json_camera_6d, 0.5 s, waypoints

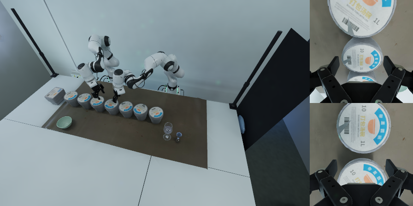R -520 -65 1360, 25 69 68, -23 72 -65, 88. L -363 -33 1332, -24 60 76, -25 72 -65, 88. Camera 1171, 0 -68 -74
{"right": {"position": [-0.520, -0.065, 1.360], "rotation": [0.941, -0.008, -0.339, -0.229, 0.722, -0.653], "gripper": 0.088}, "left": {"position": [-0.363, -0.033, 1.332], "rotation": [0.938, 0.345, 0.028, -0.246, 0.720, -0.649], "gripper": 0.088}}

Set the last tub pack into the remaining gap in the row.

{"done": true}
